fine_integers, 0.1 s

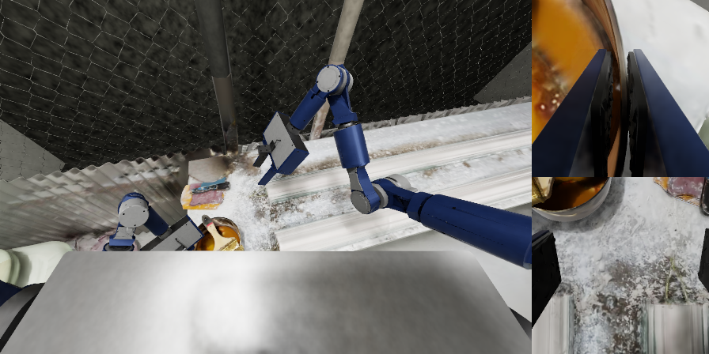R 444 18 291, -12 48 -87, 97 25 0, 66. L 220 244 56, -33 -32 -89, -71 70 1, 6. Base. Camera 118 2 720, 58 0 -81, 0 -100 0
44382,1828,29079,-16540,-21309,-4414,6617,21994,24448,5582,10369,-24729,2425,579,0,0,0

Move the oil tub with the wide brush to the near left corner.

44398,1799,29109,-16543,-21308,-4425,6624,21994,24454,5150,10338,-24738,2425,0,0,0,0
